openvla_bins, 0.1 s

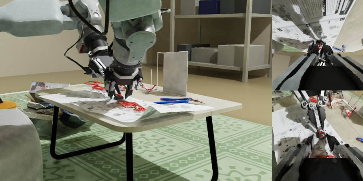R -47 16 919, -16 53 83, 98 -4 21, 36. L -53 6 934, 36 82 -45, 86 -10 51, 13. Camera 198, 0 -98 -18

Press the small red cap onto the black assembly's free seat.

128 128 128 127 128 128 115 128 128 128 128 128 128 58
